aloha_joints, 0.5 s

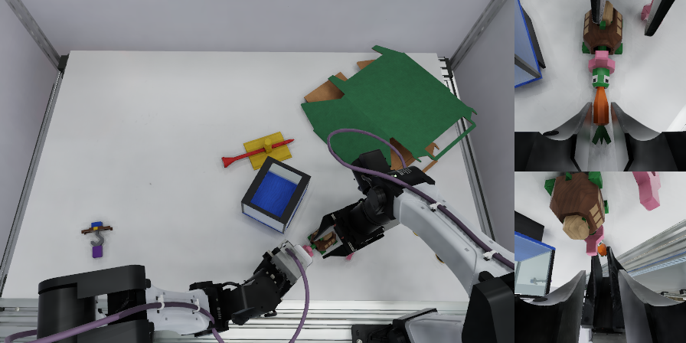R joints 17 86 53 -59 -20 79, 188 -154 87, -14 31 -94, -89 -45 -2, 37. L joints -78 106 34 43 -28 -12, 152 -81 30, 60 -67 -43, -75 -66 -1, 16. Camera 1 -7 860, 42 0 -91, 1 -100 0
[-1.370, 1.846, 0.601, 0.744, -0.482, -0.213, 0.17, 0.300, 1.497, 0.919, -1.027, -0.348, 1.382, 0.41]

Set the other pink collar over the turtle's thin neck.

[-1.370, 1.846, 0.601, 0.744, -0.482, -0.213, 0.00, 0.108, 1.249, 0.765, -1.045, -0.354, 1.652, 0.42]
